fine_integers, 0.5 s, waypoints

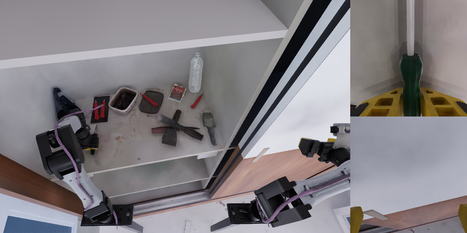R 191 -480 310, 84 1 -54, -2 -100 -4, 94. L 310 442 15, -1 0 -100, 12 -99 0, 16. Camera -109 35 906, 57 -2 -82, -1 -100 1
19057,-48034,31027,-27347,556,-14885,9440,31010,44154,1482,-31356,-1870,233,1563

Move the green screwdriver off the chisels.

19058,-48025,31031,-27342,556,-14887,9440,30655,44321,1228,-31368,-2009,312,882
